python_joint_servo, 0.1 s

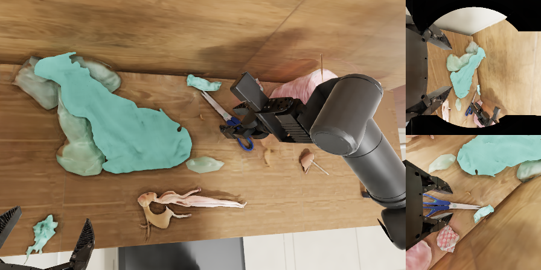R joints -43 -21 48 -97 -47 89 -4, 455 -52 26, 19 22 -96, 77 -64 1, 61. L joints 56 7 46 -159 24 49 -35, 256 334 184, 77 -22 -60, -24 -97 4, 108. Camera 305 200 702, 15 -24 -96, -3 -97 24
right.servo_j([-0.751, -0.374, 0.833, -1.689, -0.826, 1.557, -0.068])
right.gripper.move(0.061)
left.servo_j([0.982, 0.116, 0.802, -2.779, 0.416, 0.852, -0.610])
left.gripper.move(0.108)

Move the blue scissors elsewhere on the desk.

right.servo_j([-0.696, -0.379, 0.749, -1.673, -0.976, 1.560, -0.258])
